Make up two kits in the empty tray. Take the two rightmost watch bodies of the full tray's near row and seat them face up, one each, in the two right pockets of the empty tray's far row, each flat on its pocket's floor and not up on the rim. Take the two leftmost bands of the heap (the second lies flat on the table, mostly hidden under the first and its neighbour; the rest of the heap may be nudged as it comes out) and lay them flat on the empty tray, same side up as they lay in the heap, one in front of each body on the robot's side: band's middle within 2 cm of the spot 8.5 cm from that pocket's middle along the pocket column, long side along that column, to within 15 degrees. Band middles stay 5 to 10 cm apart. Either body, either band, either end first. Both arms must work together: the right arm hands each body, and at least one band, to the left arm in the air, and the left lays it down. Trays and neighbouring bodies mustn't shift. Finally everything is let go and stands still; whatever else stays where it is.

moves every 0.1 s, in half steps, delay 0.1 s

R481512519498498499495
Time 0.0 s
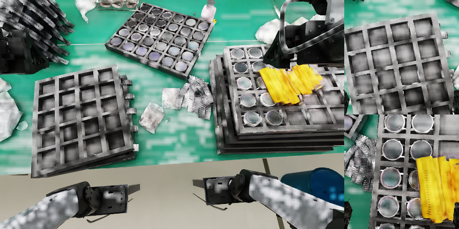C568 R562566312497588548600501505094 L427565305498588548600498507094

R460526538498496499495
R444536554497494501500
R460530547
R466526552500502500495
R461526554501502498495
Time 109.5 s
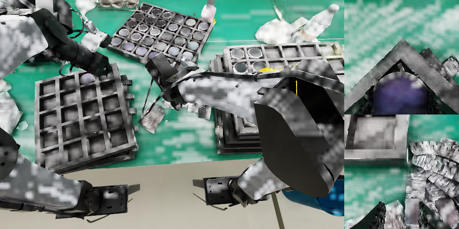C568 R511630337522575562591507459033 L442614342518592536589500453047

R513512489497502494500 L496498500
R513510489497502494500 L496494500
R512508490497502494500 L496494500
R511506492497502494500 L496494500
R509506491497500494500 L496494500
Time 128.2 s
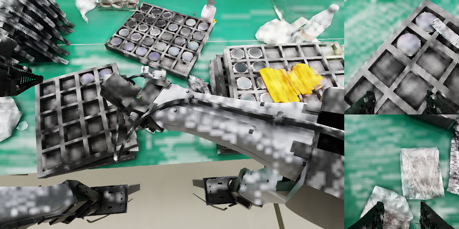C568 R495619313513577563599494487035 L408592318537576554584498446048

R579512501517522507500
R560500506517518507500
R552492509516516508500
R545488510516516508500
R545490508515516506500
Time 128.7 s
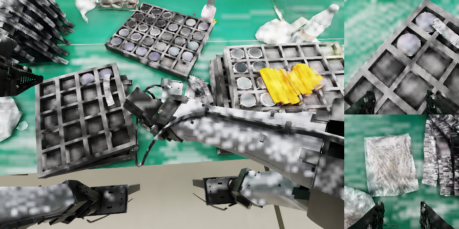C568 R503625311516576564598495481035 L408592318537576554584498446048

R544490507514514503500
R541488508514512503500
R538484509513512505500
R536482510513512505500
R534482509512512504500
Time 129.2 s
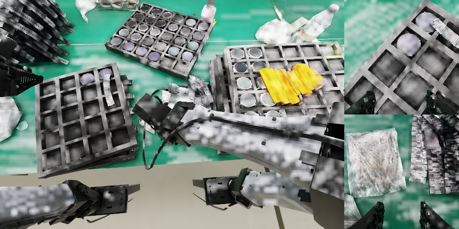C568 R507629310517575564597496478035 L408592318537576554584498446048

R535484507512512502500
R535484507511512501500
R530480507511510501500
R527476509512510502500
R525474508511510501500
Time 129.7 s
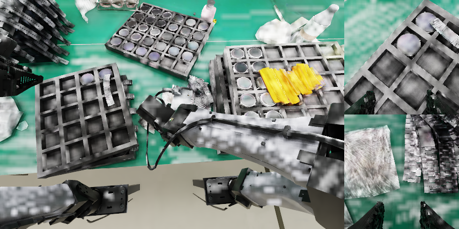C568 R509630310518574564597497476035 L408592318537576554584498446048

R523474508511508501500
R523472508511508501500
R523472508511508501500
R523474508511508501500
R523474508509508500500
R523476508509508500500
R523476508509508500500
R523476508509508500500
R523476508509508500500
R523476508509508500500
R523476508509508500500
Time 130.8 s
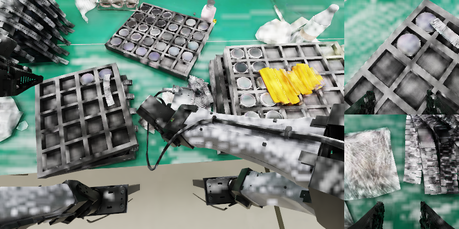C568 R509630310518574565597498476035 L408592318537576554584498446048

R522478505507508499500
R517486502505506498500
R513496498
R511502497
R509504496
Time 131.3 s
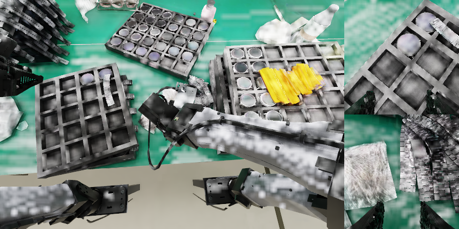C568 R511627312519571568596500473035 L408592318537576554584498446048

R509502496
R506502497
R506502497
R506502497
R506502497
R506502497
R508514506500500500495
R507522513502502501495
R507528517503502504490
R495520518503498504492
R491522518503496504490
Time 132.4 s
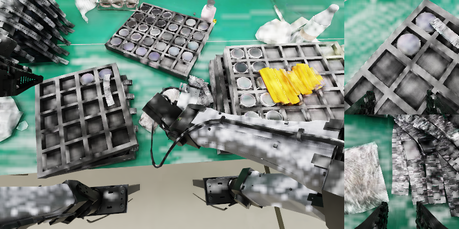C568 R513628313520570568595502470024 L408592318537576554584498446048

R492526516502496501490
R492530516500496500490
R494532515500496500491
R492530516499496502494
R493530514
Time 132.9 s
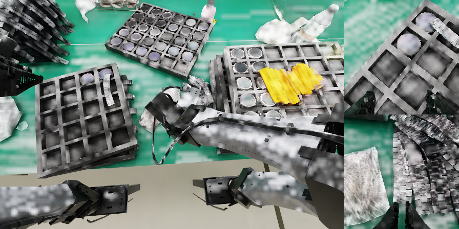C568 R514631316520569570595504469006 L408592318537576554584498446048

R490524511
R490522506497494501500
R487520502497494501500
R490520502496494500500
R490520502496494500500
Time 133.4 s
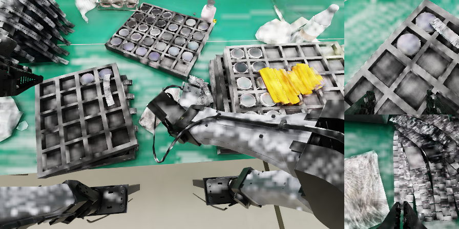C568 R514631317519568571595506469006 L408592318537576554584498446048

R491520500494494499500
R491520500495494497500
R491520500495494497500
R491520500495494497500
R491520500494494499500
R491520500494494499500
R491520500494494499500
R491520500494494499500
R491520500494494499500
R492518498496496500500
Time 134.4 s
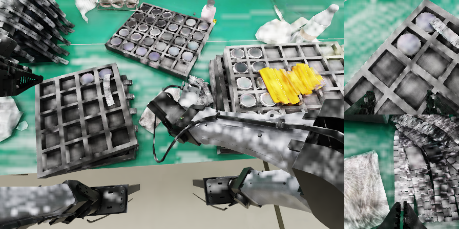C568 R514633317519569570595505469006 L408592318537576554584498446048

R492510498
R494504499
R496502500
R496502500
R496504498
R496504498
R496504498
R496504498
R496504498
R496502498
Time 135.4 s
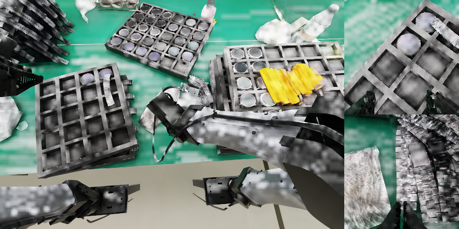C568 R513634317519569569595505470006 L408592318537576554584498446048

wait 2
R499508497498498499500
R500514496497498496500
R501518494496498495500
R503520495495498493500
R503520495494498495500
R503520495494498495500
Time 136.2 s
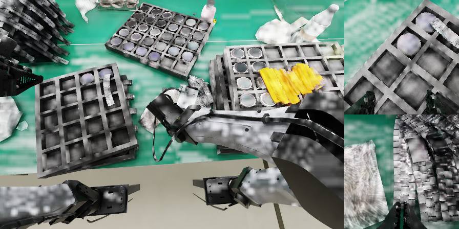C568 R514637317520571568595501470006 L408592318537576554584498446048

R503518495494500495500
R503518495497500494500
R505518496497500494500
R505522494495500493500
R507522490492500494500
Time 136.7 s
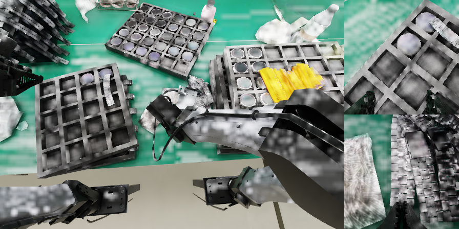C568 R514638317522570568595499470006 L408592318537576554584498446048

R500500500500500500500
hold
R501500498
R499498497
R500496496
R500494496
R500492496
R499492493
R499492493
R501492494500500500527
R503492495500500500527
R503492495498500499515
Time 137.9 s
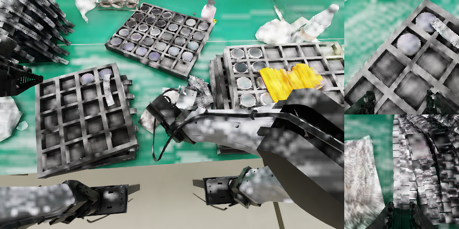C568 R514638317523569568595499470031 L408592318537576554584498446048

R498494495
R498494495
R497494494
R498496499
R500496504
R501496507
R503498511495498502500
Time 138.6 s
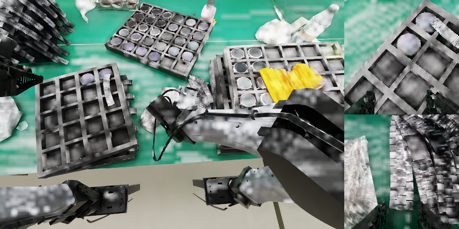C568 R515638317523570568595498470032 L408592318537576554584498446048

R503496515
R503496515
R501496512
R499496506
R498496504
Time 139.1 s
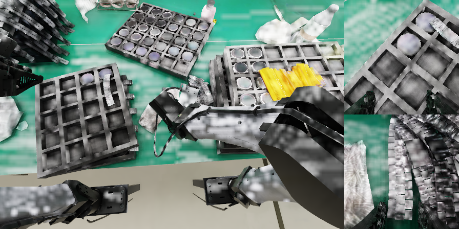C568 R515638319522571567596499470032 L408592318537576554584498446048

R498496504
R498496504
R498496504
R498496504
R497496501
R497496501
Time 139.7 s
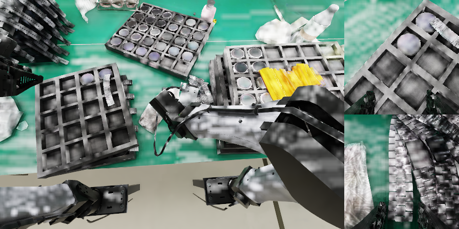C568 R515638319521572567596499471032 L408592318537576554584498446048

hold
hold
hold
hold
R500500500498500499500
R501504498
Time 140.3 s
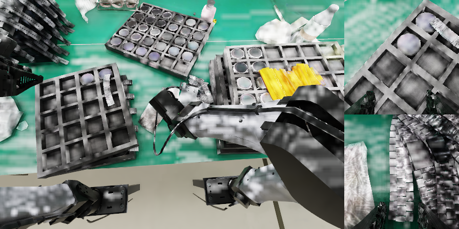C568 R515638319521572566596498471032 L408592318537576554584498446048

R501506498
R501506498
R501504498499500497495
R501502498501500498495
R501502498501500498490
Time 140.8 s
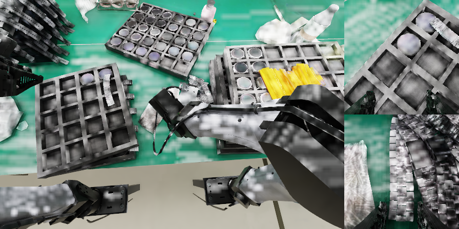C568 R515638319522572566596498471028 L408592318537576554584498446048

R501502498500500500490
R503502499501500498490
R503502499501500498490
R503502499501500498495
R503502499501500498495
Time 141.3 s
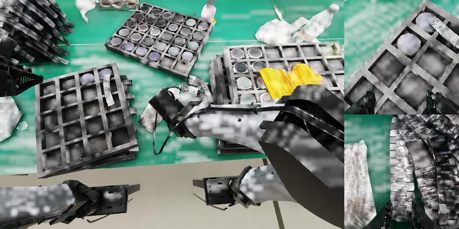C568 R515638319522572566596498471020 L408592318537576554584498446048

R503502499501500498495
R503502499501500498505
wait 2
R498494499495502502500
R496484498489504503500
R489476499486508506500
R482472500482514509500
R473470500483528511500
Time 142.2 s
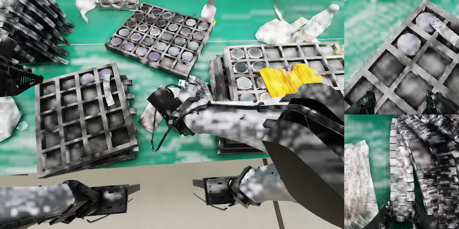C568 R514636319522576561595496470020 L408592318537576554584498446048

R469472499483538511500
R471468494474538516500
R482462484466532518500
R487456468463524519500
R492460455462520516500
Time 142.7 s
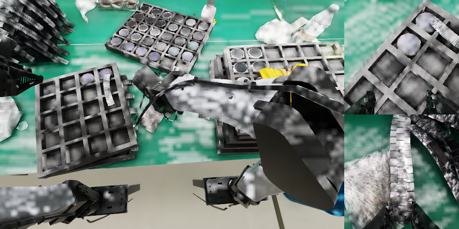C568 R505629322522585547589501455020 L408592318537576554584498446048

R489470438469514508500
R487474426476510503500
R488468428487502500500
R482456434496492498500
R486438457507478499500
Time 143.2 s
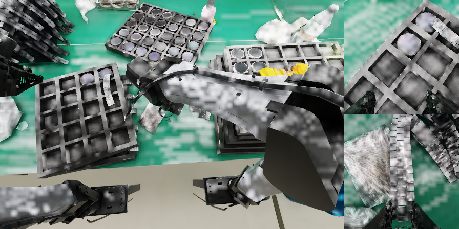C568 R502626313523591536588496454020 L408592318537576554584498446048

R494422477518468500500
R503412490523460499500
R507418495525456495500
R500428504526452493500
R494436511528450494500
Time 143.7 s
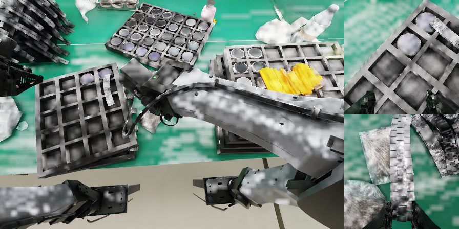C568 R501615310514587547597498474020 L408592318537576554584498446048

R493448514524448497500
R489458512522446500500
R487462511520444506500
R485466510516442508500
R480466512514442512500
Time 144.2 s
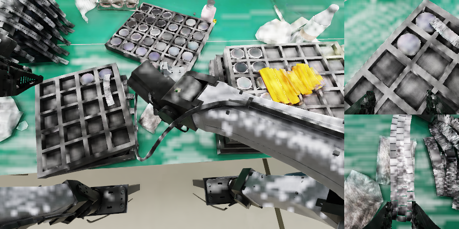C568 R502612310501583556600494507020 L408592318537576554584498446048

R477464513513440514500
R472466510513440514500
R470464509514438516500
R469462508514438516500
R468462506514436516500
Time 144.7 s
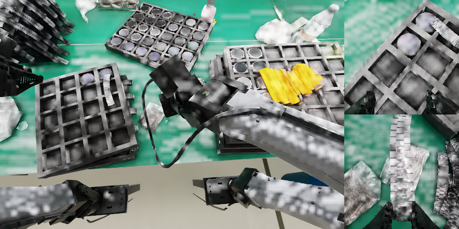C568 R503612311483582554592494538020 L408592318537576554584498446048

R466460505515436519500
R464460504515434519500
R465458502515434519500
R463456501517432520500
R462456498517436520500 L531502493503510499500
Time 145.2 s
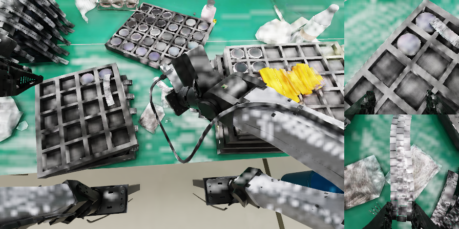C568 R503611312465582545575496566020 L408592318537576554584498446048

R462456498517438520500 L562504489504520500500
R462456498515446519500 L574506487504526500500
R464456499515448519500 L585502488509532500500
R465458502513450518500 L586504486509534500500
R466458505512454520500 L580508485509532500500
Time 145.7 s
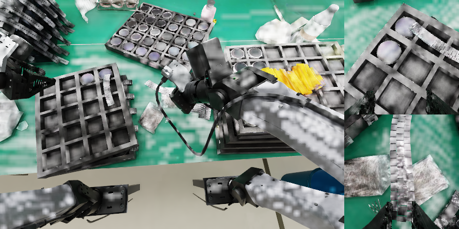C568 R502611312451580536554495584020 L420593315543575550576499435048

R467458503510452519500 L584506485510534498500
R469460499509450518500 L586506486510534498500
R471460496510452516500 L579508487510532498500
R471462494510452516500 L583506487510532498500
R473462491507450517500 L583506487512534499500
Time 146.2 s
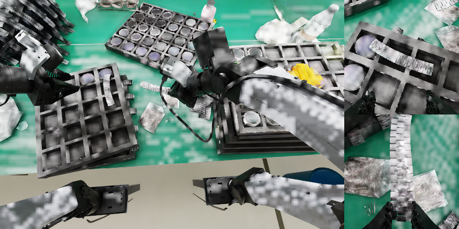C568 R500609314442577525531493595020 L439594312554574541559501419048

R475464492505454516500 L577506491512532499500
R477464492505454516500 L579506492512532499500
R477466488505452516500 L576506492512530499500
R477466488504454518500 L577506491512530499500
R479468484502466517500 L549504496510520498500
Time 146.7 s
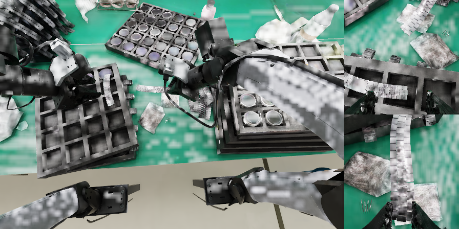C568 R500609316437577513510491599020 L453595309561573533543505410048

R480468483501470516500 L539502498510516498500
R482466484501472516500 L536504501507514499500
R481466488500474518500 L539506498507516499500
R483468489498478517500 L538504497507514499500
R483470484496480516500 L530506500505512498500
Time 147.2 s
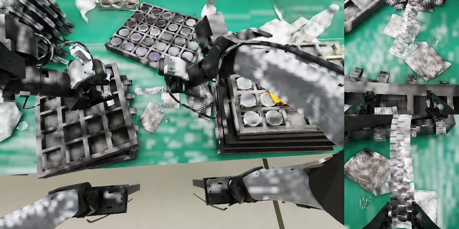C568 R500608316436576506497489599020 L460596308563572529533508406048

R482468486496482516500 L525504500505510498500
R482468486496484516500 L522504500505508498500
R484470487496486516500 L522506500504508497500
R484470487495488518500 L521504499504506497500
R483470489498474517500 L514504503
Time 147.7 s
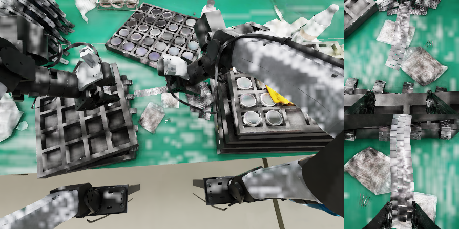C568 R499608316435576502489488599020 L464596307565571527528510405048

R484468492498462517500 L510504503
R482468491498466517500 L505504503
R485470481495476518500 L505504503
R488472471492486516500 L506504501
R485468476491492518500 L506504501
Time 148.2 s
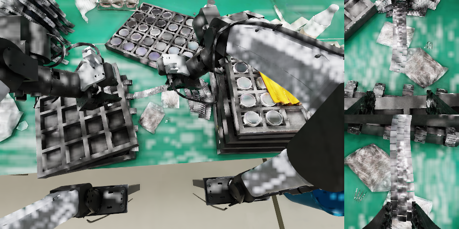C568 R499608317436576494475487596020 L465596307565571527528511405048

R484468483491494518500 L506504501
R485468485493496519500 L506502501
R484470487493498517500 L505502503
R484470487492498516500 L505502503
R485472485492498516500 L504502502
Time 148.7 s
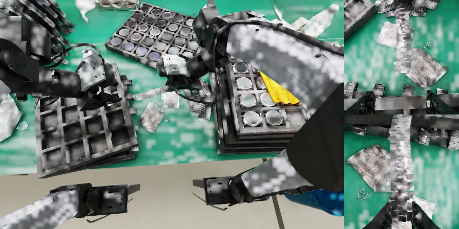C568 R499608317436576493473486595020 L465596307565571527528511404048

R484470487492498516500 L504502500
R485470485492498516500 L504502500
R484470487492498516500 L504502500
R484470487492498516500 L504500502
R484470487492498516500 L504500502
R484470487492498516500 L504500502
R484472487492498516500 L504502500
R486474488492498516500 L504502500
R489480490494500512500
R491484491494500511500
R493484492495500509500
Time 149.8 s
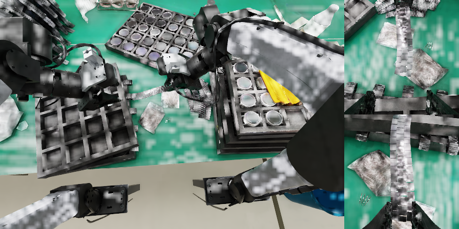C568 R498606316433574491473487595020 L465596307565571527528511404048

R493486492495500509500
R493486492495500509500
R492486494495500509500
R492486494495500509500
R492486494495500509500
R492484494495500509500 L510512503500504500500
R492484494495500509500 L521522507501508498500
R494486495495500509500 L528532510502510496500
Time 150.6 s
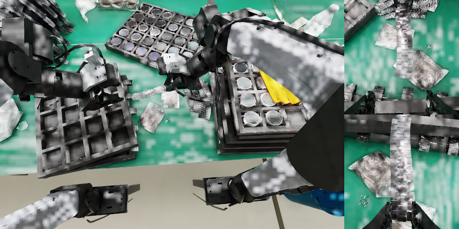C568 R498605316433573491473487595020 L467597307566570526526511404048

R496488495496500507500 L530538516502510496500
R496490495496500507500 L526540520502508496500
R496490495497500505500 L523540521500506496500
R496490495497500505500 L519534519
R496490495497500505500 L511526517499502497500
